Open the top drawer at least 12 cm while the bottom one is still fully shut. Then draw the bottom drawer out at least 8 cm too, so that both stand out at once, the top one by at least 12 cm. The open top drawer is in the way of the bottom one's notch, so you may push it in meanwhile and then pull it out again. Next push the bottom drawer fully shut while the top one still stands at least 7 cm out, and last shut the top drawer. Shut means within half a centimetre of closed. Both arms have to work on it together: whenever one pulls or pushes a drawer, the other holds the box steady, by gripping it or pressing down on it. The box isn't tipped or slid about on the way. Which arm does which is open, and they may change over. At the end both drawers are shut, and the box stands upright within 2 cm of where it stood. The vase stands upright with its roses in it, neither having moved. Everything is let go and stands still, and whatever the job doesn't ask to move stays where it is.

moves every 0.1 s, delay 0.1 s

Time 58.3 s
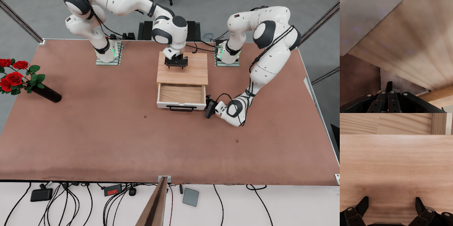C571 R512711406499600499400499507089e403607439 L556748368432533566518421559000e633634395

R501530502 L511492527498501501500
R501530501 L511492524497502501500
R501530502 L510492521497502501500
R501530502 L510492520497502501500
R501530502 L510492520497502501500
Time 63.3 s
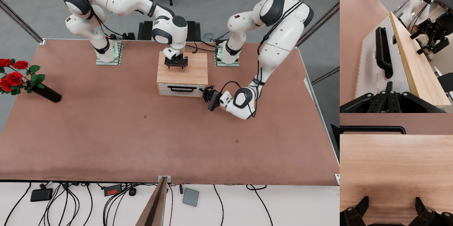C571 R512711406499600499400499507089e403607439 L555721371432535565520423561000e633615408

R501530502 L500502510
R501530502 L501502513
R501530502 L501502516
R501530502 L501502517503502500500
R501530502 L501502517503502500500
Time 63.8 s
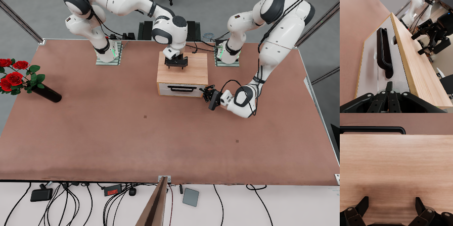C571 R512711406499600499400499507089e403607439 L555721371431536563518424563000e633614410

R501530502 L501502517503503500500
R501530502 L501502517503503501500
R501530502 L501502517503504501500
R501530501 L501502517504504501500
R501530502 L501502517504504501500
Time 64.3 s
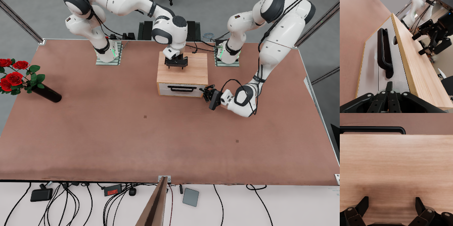C571 R512711406499600499400499507089e403607439 L555721371430536562517425563000e633613410

R501530502 L501502517504504501500
R501530502 L501502517504504501500
R501530502 L504499508504504501500
R501530502 L507496499504504501500
R501519501 L511491488504504501514
R501508501 L514487476504504501506
R501494501 L520482468504504500528
R500481501 L523481464504504499517
R500480501 L518489468504503498522
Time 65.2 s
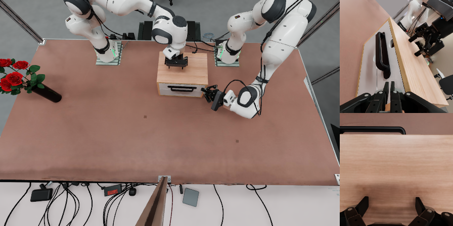C571 R513711406499600499400499507089e403607439 L557716368430534563520425563014e635613410

R499469502 L520489468504503498540
R498460505 L521489468504503498533
R497454507 L524487467504503497540
R496451509 L525487466504503497540
R496463511503499499500 L520493473504503497536
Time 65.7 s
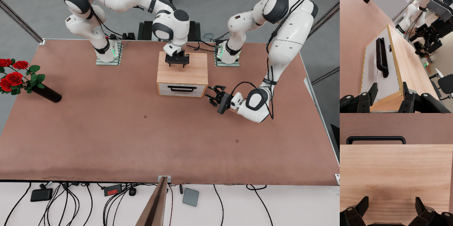C571 R514701404499600497400499508089e403606440 L564708360430534563520425563058e637613410

R495476511503499499500 L514500479504503497525
R496488511504499499500 L508506485504503497513
R496495511504498498500 L506509488504503497500
R496496511504498498500 L505509489504503497500
R496496510504498498500 L505509489504503497500
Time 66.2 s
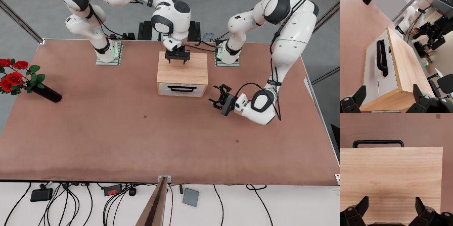C571 R513695404499600497400499509089e402604442 L567705357430534563520425563088e638615409

R496496508503499499500 L503507487503502498500
R495496505 L501505485
R494498502 L501502485
R494499500 L501499486
R496500499 L502496490
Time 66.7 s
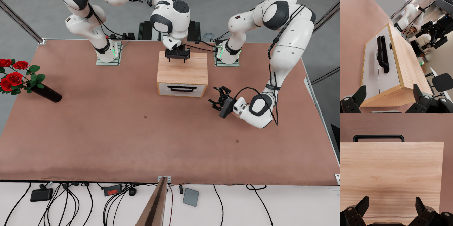C571 R513693407500600500400500508089e401604443 L567708356433532567520421559088e638619406

L501495495
L501496499
R503501500 L500498502
R503501500 L500499504
R503501500 L500499504
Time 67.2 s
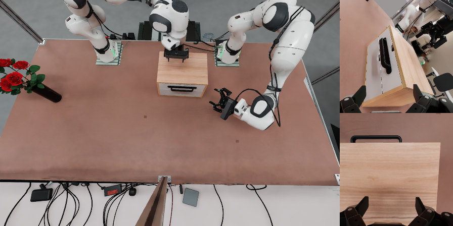C571 R512693406499600500400500508089e400603443 L568707353432533566520422560088e638620405

R503501500 L500499504
R503501500 L501499504
R502501500 L501499503
R502501500 L501499503
R502501500 L501500503
R502501500 L501500502
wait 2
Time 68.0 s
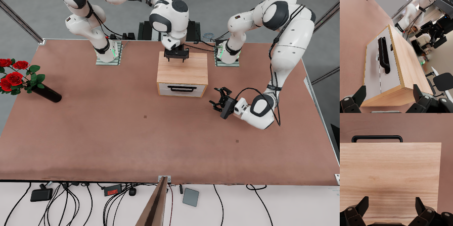C571 R512693406500600499400500508089e400603443 L568707354433534566520422560088e638619405

L499501498
L499501498
L499501498
L499501498
L499501498
L499501498
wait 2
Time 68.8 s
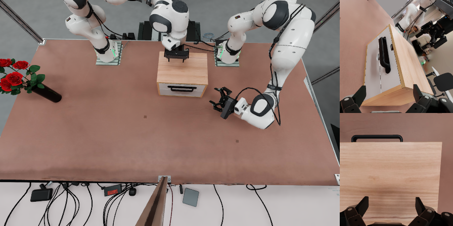C571 R512694406500600500400500508089e400603443 L568707354433534566519422560088e638618406

hold
hold
hold
hold
hold
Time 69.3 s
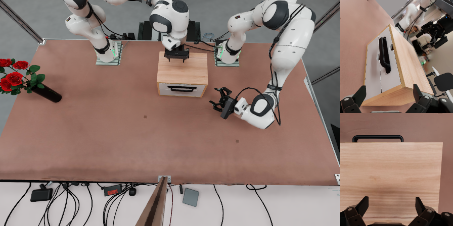C571 R513693406500600500400500508089e400603443 L568707354433534566519423560088e638618406

done
